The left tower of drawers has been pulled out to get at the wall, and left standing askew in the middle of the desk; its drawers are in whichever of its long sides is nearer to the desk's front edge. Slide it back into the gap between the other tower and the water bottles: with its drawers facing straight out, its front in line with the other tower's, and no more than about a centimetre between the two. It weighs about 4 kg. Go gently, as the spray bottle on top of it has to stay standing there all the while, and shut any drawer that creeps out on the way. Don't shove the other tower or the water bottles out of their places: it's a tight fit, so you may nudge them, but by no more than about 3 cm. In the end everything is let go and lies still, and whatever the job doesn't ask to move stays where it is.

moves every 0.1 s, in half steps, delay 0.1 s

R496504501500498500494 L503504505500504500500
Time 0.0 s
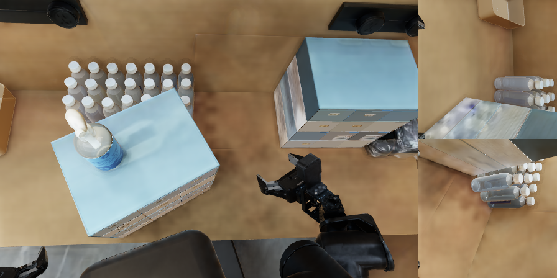C568 R554685300457556571585499553107e581659180 L398687251500559581600500500107e435656134

R493508502500496500494 L506508508502510499500
R487514503501492502482e537476502 L510514515502518499500e453478491
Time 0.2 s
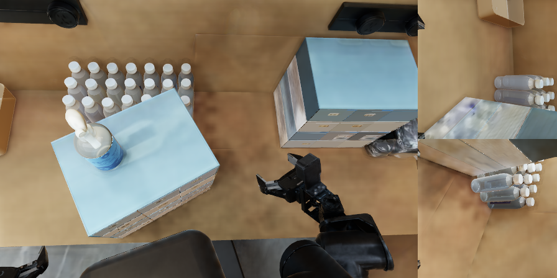C568 R553685301456556570584499554102e583658181 L398687252503558582600500496107e432655134

R481520503501488502485e546468505 L513522520502524499500e435476494
R476536497499484502467 L519534528502536499500
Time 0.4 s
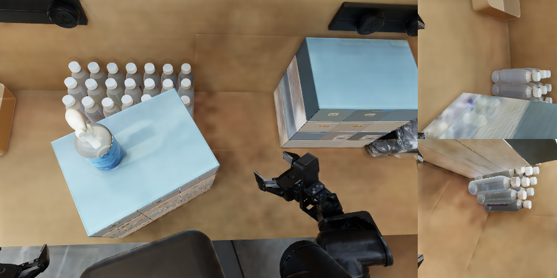C568 R551687302453554570582499557090e586657181 L399689255510557582599500488107e427653134

R466540501501482502474 L524540534505542497500
R458544501501478504460e542488528 L527544543505546497500
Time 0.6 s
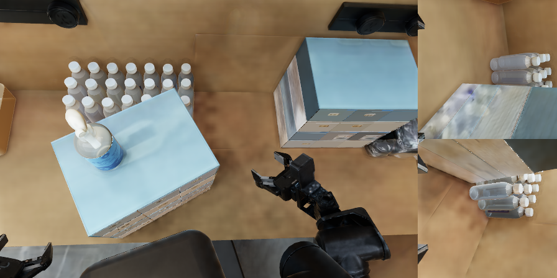C568 R548690302448553567579499562068e590655183 L402692258523555580596500473107e419653136

R454544502501476504468e546492538 L530546548505548497500
R452550499499474502460 L533546553505548497500
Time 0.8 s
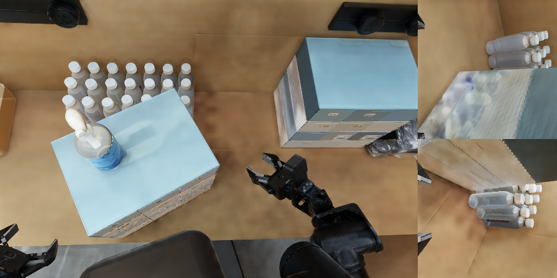C568 R544694302442552563573499568044e593655186 L405697262537553576590500457107e410654141

R448550500501472502464 L536546556505548497500
R442546500501470502468 L543542562504550499500
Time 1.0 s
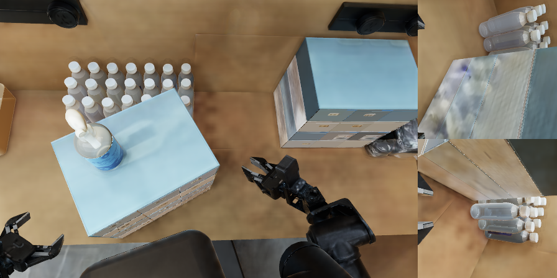C568 R539699302436551557567500575017e596655190 L409701268550551570581499442107e402656148

R438546497499470502483 L546540565504550499500
R439540495501470502500 L546532565502544501500
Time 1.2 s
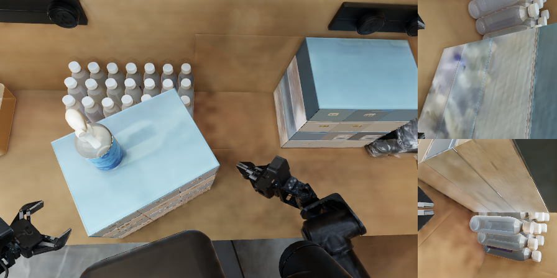C568 R533704302430551550558500581000e598657195 L414705274562550560569500428107e395658158

R443534495502472501500 L545528562500536500500
R452528495500478500500 L543518556502530501500
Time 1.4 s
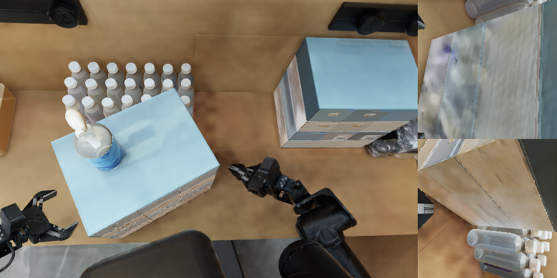C568 R527708301425550543550500587000e600659200 L419709279570550551559499419107e391661167

R456522494500480500500 L537514548502524501500
R466516495500486500500 L528508535502516501500
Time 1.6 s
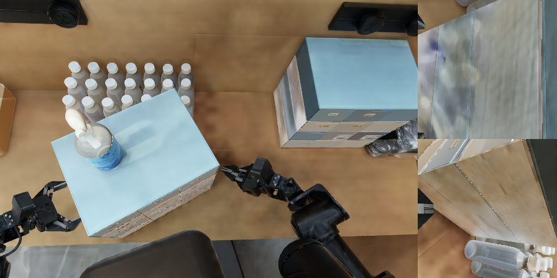C568 R523710300422550538544500590000e600660204 L422710284574550545552500415107e390663175

R476510497500490500500 L520506526502510501500
R488504499 L511504513
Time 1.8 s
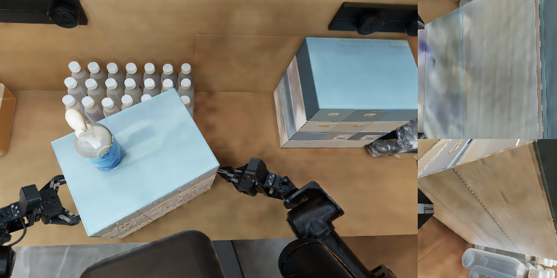C568 R520711300421550535541500591000e600661206 L424711286575550542549500413107e390665179

L505500505
hold
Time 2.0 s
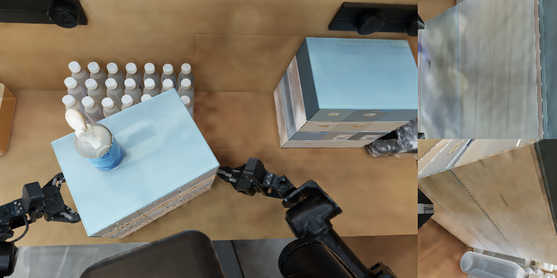C568 R520711300421550535540500591000e600661207 L424711287576550542548501412107e390665180

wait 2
R495500496 L507500504
R489500495 L512500508
